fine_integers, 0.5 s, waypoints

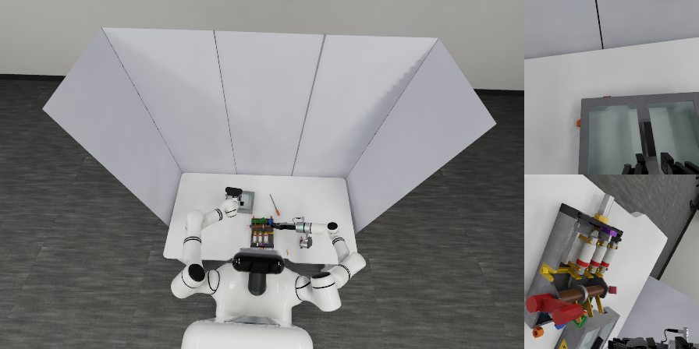R 340 -71 202, 15 91 -39, -48 42 77, 25. L 510 163 104, 50 1 -87, -5 -100 -4, 23. Camera -82 -11 1504, 50 2 -87, 6 -100 1
33969,-7082,20228,-4678,22890,14369,2550,51023,16259,10391,-30064,950,-8075,2286

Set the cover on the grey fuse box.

34023,-7042,20186,-4670,22895,14382,2436,53284,15812,7689,-30205,812,-8082,2200
